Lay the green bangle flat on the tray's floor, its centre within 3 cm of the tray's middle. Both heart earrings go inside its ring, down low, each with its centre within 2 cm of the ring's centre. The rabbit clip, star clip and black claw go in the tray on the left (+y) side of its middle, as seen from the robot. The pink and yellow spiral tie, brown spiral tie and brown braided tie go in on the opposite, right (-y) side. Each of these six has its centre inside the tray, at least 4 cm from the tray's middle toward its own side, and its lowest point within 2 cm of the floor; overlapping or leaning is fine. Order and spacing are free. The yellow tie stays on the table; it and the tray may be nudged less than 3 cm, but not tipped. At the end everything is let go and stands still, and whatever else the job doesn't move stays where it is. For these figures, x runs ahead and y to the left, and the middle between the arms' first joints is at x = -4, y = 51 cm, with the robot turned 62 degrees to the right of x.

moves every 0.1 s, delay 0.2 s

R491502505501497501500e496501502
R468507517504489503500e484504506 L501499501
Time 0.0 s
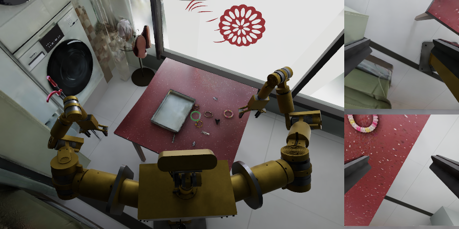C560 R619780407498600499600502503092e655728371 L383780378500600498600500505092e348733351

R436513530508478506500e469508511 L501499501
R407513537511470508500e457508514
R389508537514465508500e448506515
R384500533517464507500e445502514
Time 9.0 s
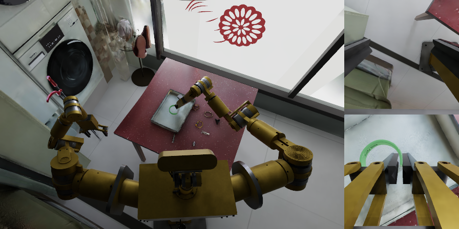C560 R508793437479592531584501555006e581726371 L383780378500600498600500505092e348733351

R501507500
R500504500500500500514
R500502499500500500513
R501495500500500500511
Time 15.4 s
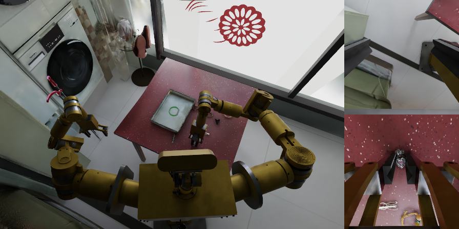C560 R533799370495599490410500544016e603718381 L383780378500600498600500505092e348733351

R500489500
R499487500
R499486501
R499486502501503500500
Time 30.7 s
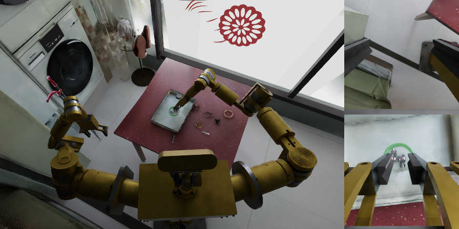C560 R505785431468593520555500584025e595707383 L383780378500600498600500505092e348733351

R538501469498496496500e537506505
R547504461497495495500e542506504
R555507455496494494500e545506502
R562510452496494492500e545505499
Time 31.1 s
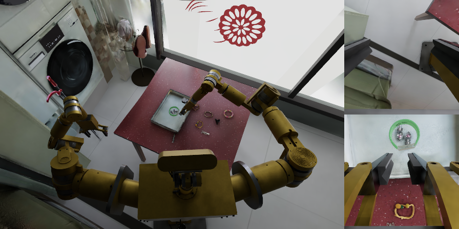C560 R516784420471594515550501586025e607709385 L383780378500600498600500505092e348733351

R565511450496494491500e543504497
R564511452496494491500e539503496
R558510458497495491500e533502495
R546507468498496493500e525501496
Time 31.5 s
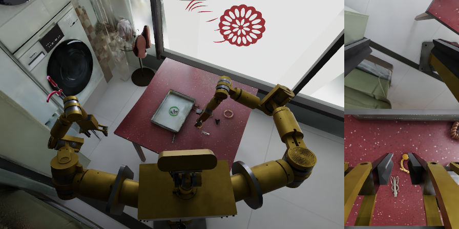C560 R542787399481598507542501591025e624711385 L383780378500600498600500505092e348733351

R528504481498497496500e515500497
R512502493e506500499
R503500499
hold
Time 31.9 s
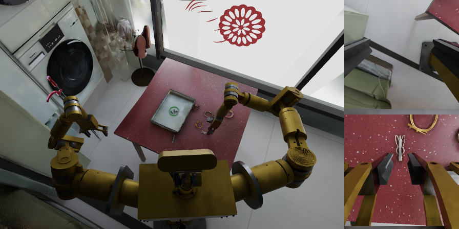C560 R558790389489599504538501593025e633711384 L383780378500600498600500505092e348733351

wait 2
R502504499
R504508498
R504510498
R504511499
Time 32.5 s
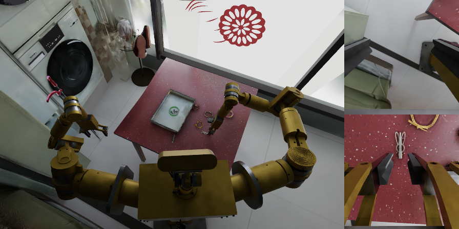C560 R559791388489599503537501593025e634712384 L383780378500600498600500505092e348733351

R502511499
R501511499
R500511499
R500511499
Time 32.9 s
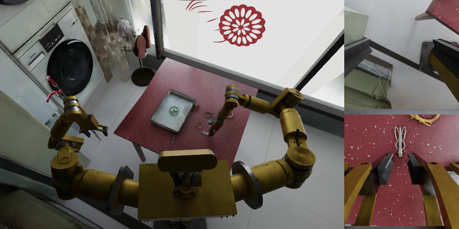C560 R560795387489599503538501593025e636714383 L383780378500600498600500505092e348733351

R500509500
R500506500
R500503499500500500494
R500501499500500500494
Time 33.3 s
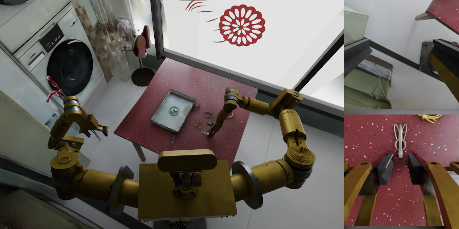C560 R560799387489599503538501593025e636716382 L383780378500600498600500505092e348733351

R500500500500500500489
R500500500500500500489
R500500500500500500490
R500501500500500500493
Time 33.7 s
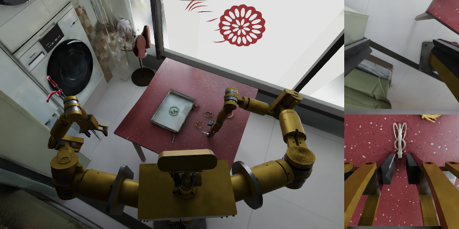C560 R560799388490599503538501593015e636716382 L383780378500600498600500505092e348733351

R500500500500500500494
R500500500500500500495
R501500500500500500495
R501494500500500500504
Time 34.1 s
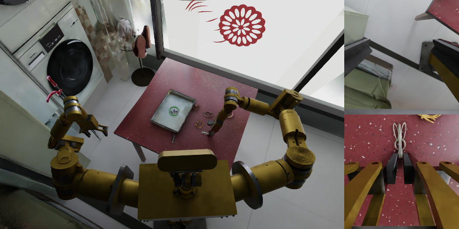C560 R560799388489599504538501593010e636716382 L383780378500600498600500505092e348733351

R500488500
R500486501
R499485502
R498485502
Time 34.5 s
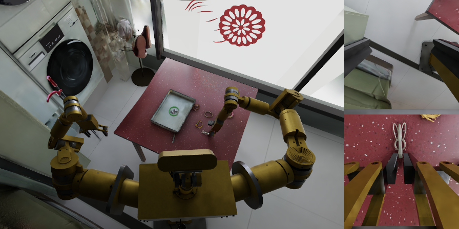C560 R560797387490599503537501593010e636715382 L383780378500600498600500505092e348733351

R497485502
R494487503501501500500
R492487503
R494492502
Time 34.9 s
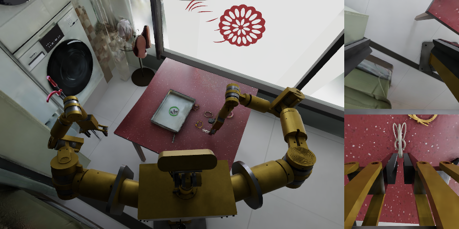C560 R560792388490599503538501593010e635712383 L383780378500600498600500505092e348733351

R497497501
hold
hold
hold
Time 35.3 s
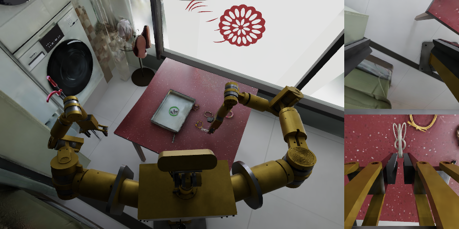C560 R558789388490599504538500592010e632711384 L383780378500600498600500505092e348733351

R495499503e496500501
R481498510500501502500e487500503
R463496518501502504500e475499504
R448494524502502505500e463499505
R437492526502502506500e453498504
R430492525502502506500e447496501
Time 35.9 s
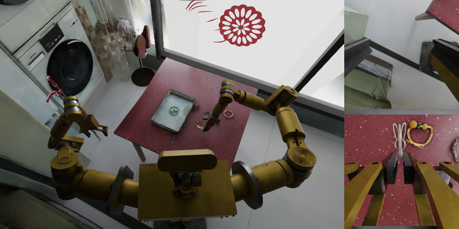C560 R548788393487599505541501591010e625710385 L383780378500600498600500505092e348733351

R429493522502501505500e442494498
R432494516501501503500e442493494
R439496510501501502500e444492491
R446498504e451492489
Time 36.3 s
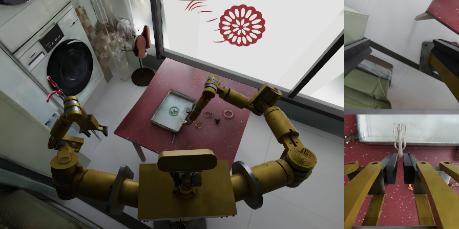C560 R521786404480598508544502590010e605709384 L383780378500600498600500505092e348733351

R457501499e460493488
R468501497501500501500e470494490
R481500497e483497494
R493500498e492498497
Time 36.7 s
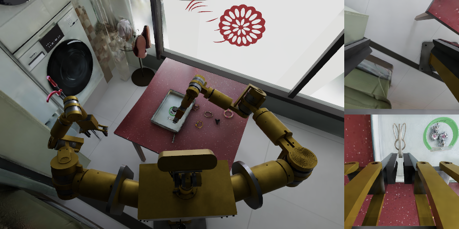C560 R501786406478597510545501589010e587706380 L383780378500600498600500505092e348733351

R498500499
hold
hold
hold
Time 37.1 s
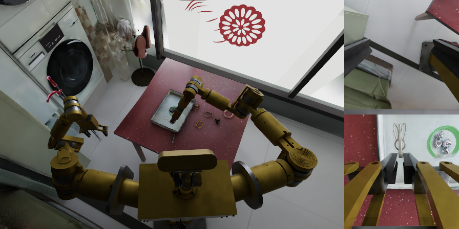C560 R498786405478597510545501589010e583705378 L383780378500600498600500505092e348733351

R497503501500500500490
R494507502
R493510501
R494511501
R496511500
R497511500
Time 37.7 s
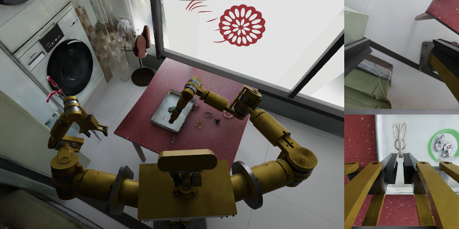C560 R496788407478597511545501589009e581706377 L383780378500600498600500505092e348733351

R498512500
R500513499
R501513499
R500513499
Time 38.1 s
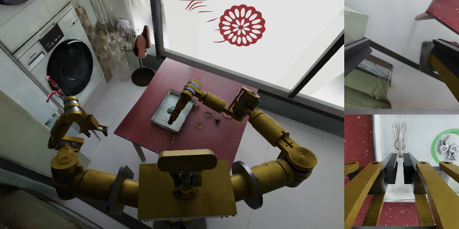C560 R494793407477597511545501589009e580708376 L383780378500600498600500505092e348733351

R500509499
R501506499
R500503500500499499514
R500502500500500499511
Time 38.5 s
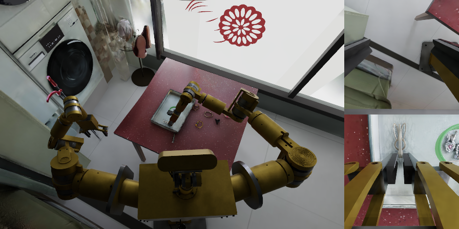C560 R494797407477597511545501589009e580710376 L383780378500600498600500505092e348733351

R499495499500500500510
R500489500
R500487501
R500487501
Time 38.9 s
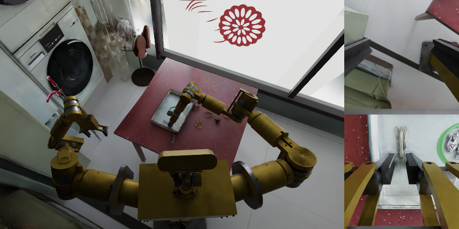C560 R495797406478597510544500590019e579709375 L383780378500600498600500505092e348733351

R500487500500501500500
R500487499
R500487497500504500500
R501487496500506500500
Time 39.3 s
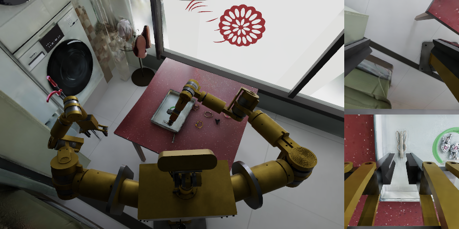C560 R495792406479597511545500589019e579707376 L383780378500600498600500505092e348733351

R501488495500506500510
R501489494500508500510
R500494496501505500507
R500498499
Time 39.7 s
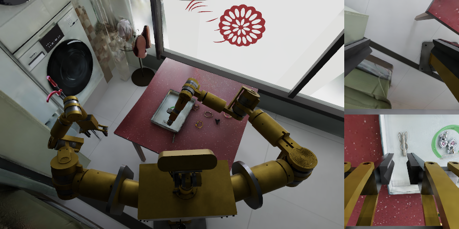C560 R495787404479597512553501585024e579705376 L383780378500600498600500505092e348733351

hold
hold
hold
R500500499e500501500
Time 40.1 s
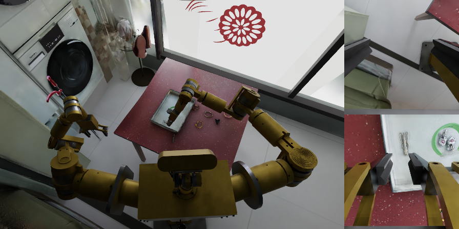C560 R495785403479597513555500584028e579705376 L383780378500600498600500505092e348733351

R500501496499504500500e497503498
R500502491498508499500e493505496
R500502486498511498500e489507493
R499501482499515498500e486509490
R498501480499517499500e485511489
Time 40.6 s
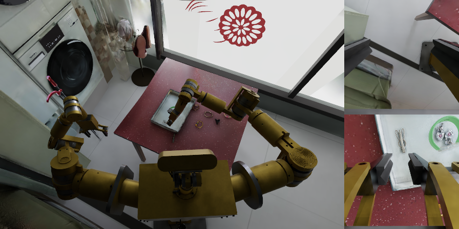C560 R496786402482597514563500578028e578706375 L383780378500600498600500505092e348733351

R498500478499519499500e483511487
R500498478499522499500e482511485
R499495478500523500500e481511484
R500495479500523500500e482510484
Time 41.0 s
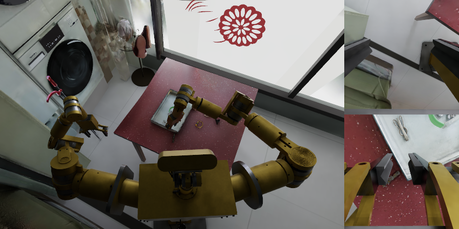C560 R497786395490598517583499556028e572710370 L383780378500600498600500505092e348733351

R500494479499523501500e483509484
R500493481500522501500e485508485
R501494483500520501500e487507486
R501495485500516501500e490506489
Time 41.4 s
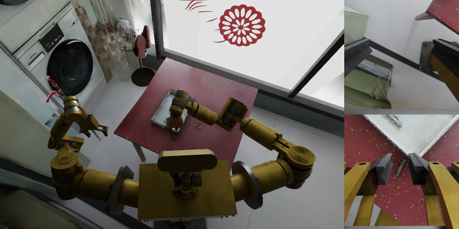C560 R499783388496598520597499523028e565713364 L383780378500600498600500505092e348733351

R501496489500512501500e493505492
R500497493500507501500e496504495
R499499497e499502498
hold
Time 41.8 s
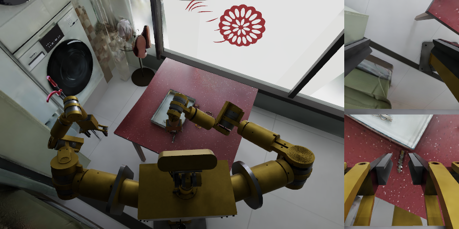C560 R500781383500598521600500501028e561715360 L383780378500600498600500505092e348733351

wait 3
R500506500
R500511500
R501514499
R500514499
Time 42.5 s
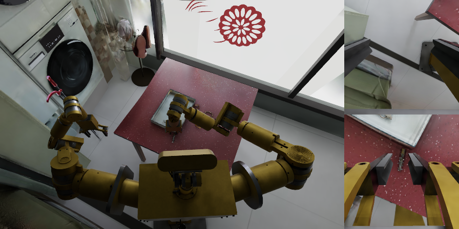C560 R500782382499598520600501500028e561716359 L383780378500600498600500505092e348733351

R500514500e505502503
R501515500e506501504
R505513503
R507512504
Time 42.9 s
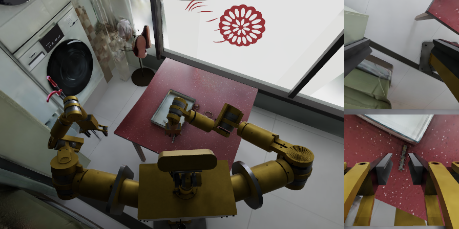C560 R499788381499598520600501500028e563719359 L383780378500600498600500505092e348733351

R506509503
R501510502
R497513502
R498509501
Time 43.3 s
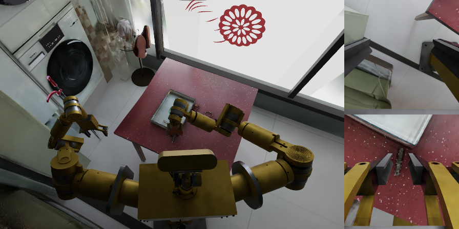C560 R501792383499598520600501500028e565721360 L383780378500600498600500505092e348733351

R500508500e503498503
R500511500e504500503
R502509502
R501507500
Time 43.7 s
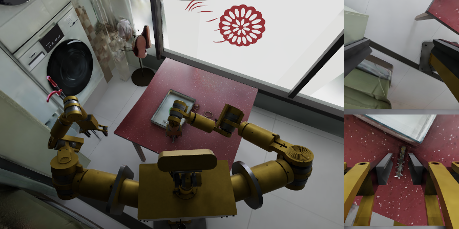C560 R500797383499598520600501500028e565722360 L383780378500600498600500505092e348733351

R500504500500500500494
R500501500500500500494
R500500500500500500489
R500500500500500500489
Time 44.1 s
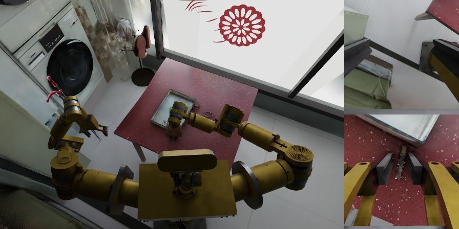C560 R500799383499598520600501500025e566722360 L383780378500600498600500505092e348733351

R500500500500500500489
R500500500500500500492
R500500500500500500495
R500500500500500500495
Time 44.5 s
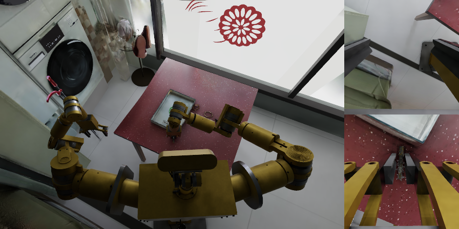C560 R500799383499598520600501500014e566722360 L383780378500600498600500505092e348733351

R500494500500500500504
R500489500
R500487500
R500486501
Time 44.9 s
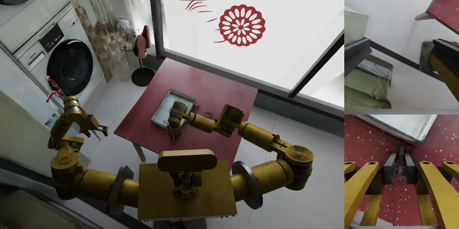C560 R500798383500598520600500500014e566722360 L383780378500600498600500505092e348733351

R500486501e500487506
R499486501e500487506
R500485503
R500486501
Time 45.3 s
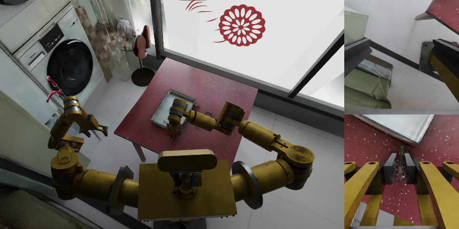C560 R500793383499598519600501500014e565718362 L383780378500600498600500505092e348733351

R499486501
R499486501
R499491501
R499497501
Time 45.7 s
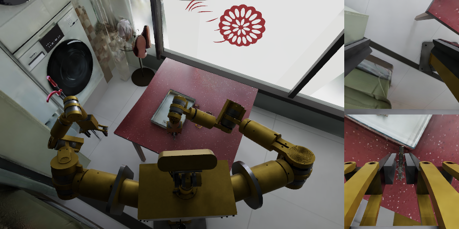C560 R501787384500598520600500499014e565715363 L383780378500600498600500505092e348733351

hold
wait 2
R498500503500498500500e501499502
R494501514502493501500e505497505
R489501528505486502500e511494511
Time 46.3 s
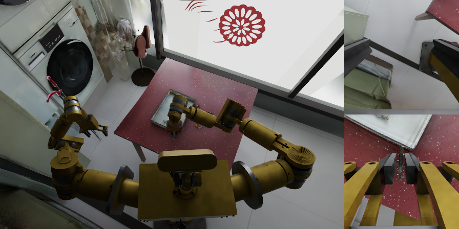C560 R501786384500598520600500500014e565714364 L383780378500600498600500505092e348733351

R487501541507481503500e516491515
R487499550508479503500e519489517
R488496554509479502500e519487517
R490492554510480502500e519486516
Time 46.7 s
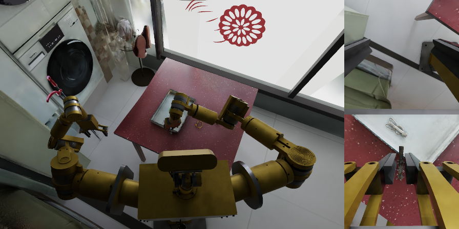C560 R493786395490596526597504525014e569711367 L383780378500600498600500505092e348733351

R493490549510483502500e519488514
R497491541509487501500e515490511
R500494526506492500500e509493507
R502497511502498500500e504497503
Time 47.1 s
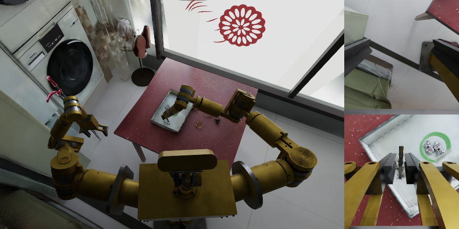C560 R487783415477591534586502552014e575706373 L383780378500600498600500505092e348733351

R501499503
hold
hold
hold
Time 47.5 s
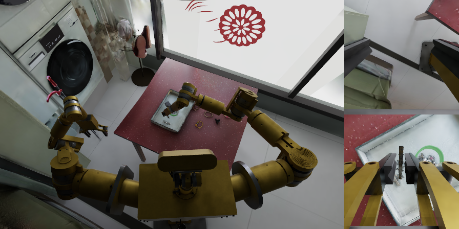C560 R488782420476590536583500555014e577705375 L383780378500600498600500505092e348733351

hold
R499505503500500500490
R498509506
R499512505
R499512504
R499513503
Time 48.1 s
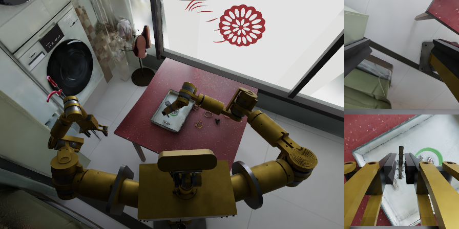C560 R487784422476590536584501555014e577705375 L383780378500600498600500505092e348733351

R499513502
R500514500
R500514500
R500514499
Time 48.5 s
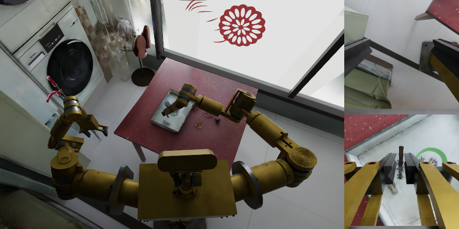C560 R487789423475590536584501555014e576708374 L383780378500600498600500505092e348733351

R500514499
R500510499
R501507499
R500504499500500500514
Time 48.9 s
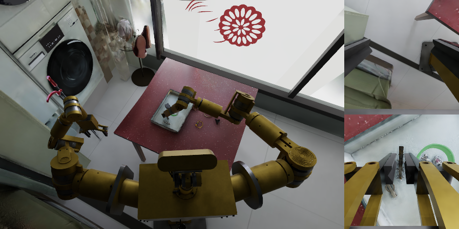C560 R487794424475590536584501555014e576710373 L383780378500600498600500505092e348733351

R500502500500500500512
R500494500500500500510
R500489500
R500486500
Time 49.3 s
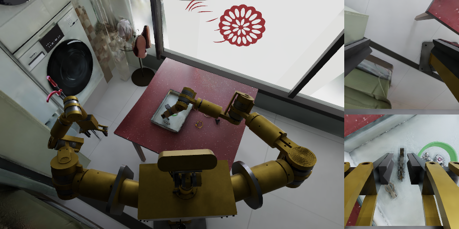C560 R487795423476590536584501555024e576711373 L383780378500600498600500505092e348733351

R500485501
R501486501
R503486500500502500500
R505487500500504500518
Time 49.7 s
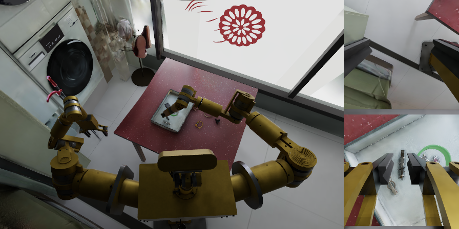C560 R487790423476590536583500555024e576708373 L383780378500600498600500505092e348733351

R506488500500505500518
R504493500500503500512
R501497501
hold
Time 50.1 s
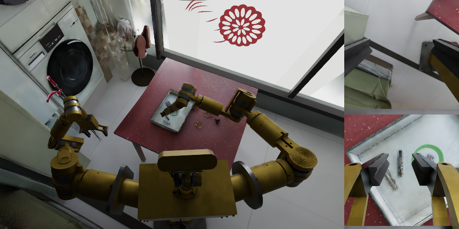C560 R489786422478590537586500551040e576706374 L383780378500600498600500505092e348733351

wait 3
R505500502500501500500e505501502
R518501505499503501500e517503508
R537502509497506501500e533505515
R558503513495508501500e549506519
